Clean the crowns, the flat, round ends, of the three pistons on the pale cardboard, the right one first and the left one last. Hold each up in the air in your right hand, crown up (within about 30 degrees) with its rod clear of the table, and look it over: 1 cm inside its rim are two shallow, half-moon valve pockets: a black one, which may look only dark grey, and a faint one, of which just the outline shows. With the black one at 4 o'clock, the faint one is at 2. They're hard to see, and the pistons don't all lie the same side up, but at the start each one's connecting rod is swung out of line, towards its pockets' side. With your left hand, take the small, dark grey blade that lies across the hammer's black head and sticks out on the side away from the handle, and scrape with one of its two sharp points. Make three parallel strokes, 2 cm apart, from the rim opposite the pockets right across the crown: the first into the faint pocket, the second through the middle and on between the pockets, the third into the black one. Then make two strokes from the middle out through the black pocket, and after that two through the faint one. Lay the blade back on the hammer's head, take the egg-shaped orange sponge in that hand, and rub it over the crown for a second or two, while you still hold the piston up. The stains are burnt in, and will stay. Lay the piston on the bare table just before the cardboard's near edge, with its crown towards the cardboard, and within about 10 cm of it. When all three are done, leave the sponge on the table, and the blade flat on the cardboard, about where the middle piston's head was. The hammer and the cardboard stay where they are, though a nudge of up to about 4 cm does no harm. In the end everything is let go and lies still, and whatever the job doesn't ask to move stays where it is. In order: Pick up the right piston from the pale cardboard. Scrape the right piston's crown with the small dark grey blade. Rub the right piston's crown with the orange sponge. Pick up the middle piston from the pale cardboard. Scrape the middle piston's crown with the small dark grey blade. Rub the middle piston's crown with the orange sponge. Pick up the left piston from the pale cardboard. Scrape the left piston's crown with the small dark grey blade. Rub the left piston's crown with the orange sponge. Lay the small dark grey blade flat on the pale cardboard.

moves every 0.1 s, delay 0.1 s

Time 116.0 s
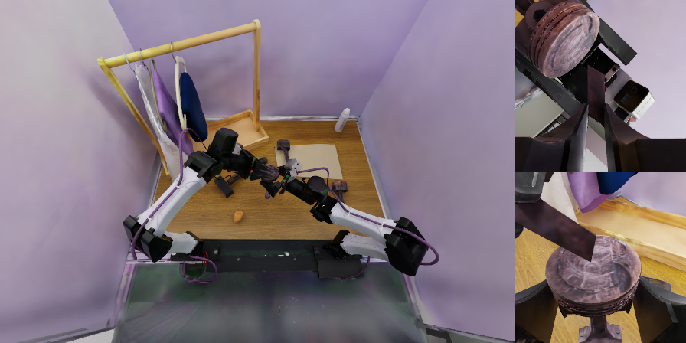C561 R508688348416495554554499584071 L512669340582555518536427559016

R501496502 L497499490
R501496501 L497496491
R501497501 L496496493
R500497500 L496498494
R500497500 L497498497
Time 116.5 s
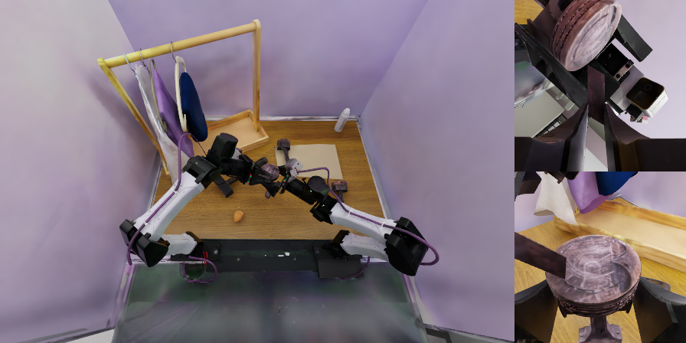C561 R508688348416495555555499584071 L511671336581556518536428560016

R500497500 L499497499
R500497500 L500495501502499498490
R500497500 L500495501
R500497500 L500495501
R500497500 L500495501503499499490
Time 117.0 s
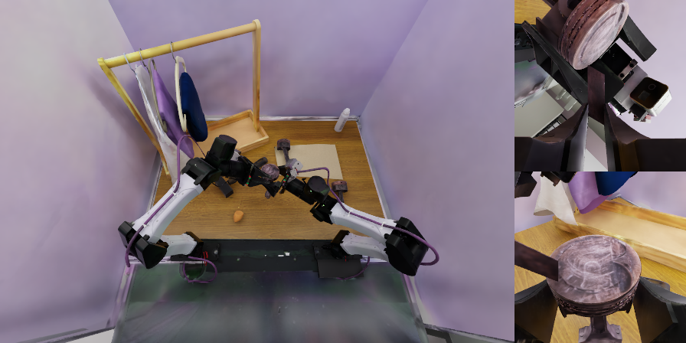C561 R508688348417495555555499583071 L511672335581556518536429560016

R500497500 L501495501503500499490
R500497500 L501495501
R500496500 L501495501
R500497500 L501496501
R500496500 L500496501
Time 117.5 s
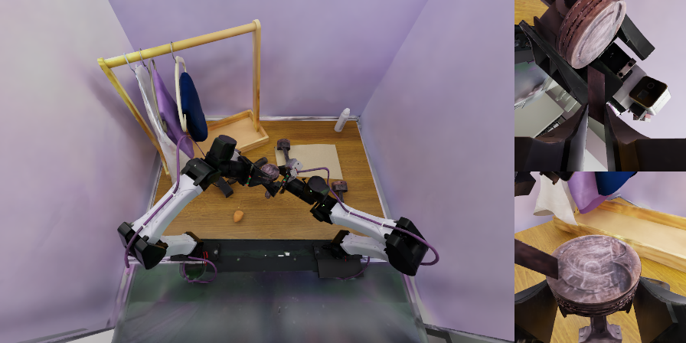C561 R508688348417495555555499583071 L511671336581555519536428559016

R500496500 L500497500
R500496500 L500497500
R500497500 L500497500
R500497500 L500497500
R500497500 L500497500
R500497500 L500497500
R500497500 L500497500
R500497500 L500498500
R500497500
R500496500
R500497500
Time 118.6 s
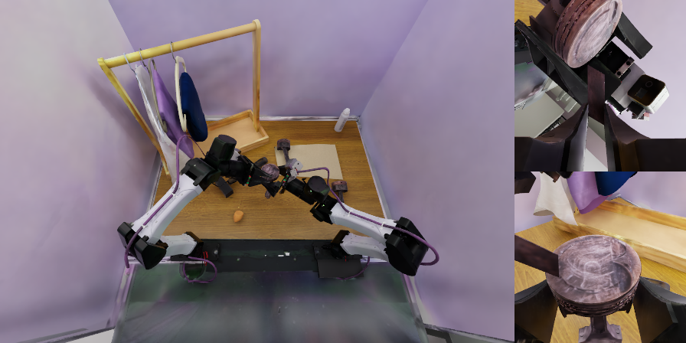C561 R508688348417495555555499583071 L511671336581555519535427558016

R500497500 L500507500500500499490
R500497500 L500515499501501498490
R500497500 L503515504
R500497500 L505517508
R500497500 L508512514
R500497500 L511512517497501500490
R500496500 L512512518496501501490
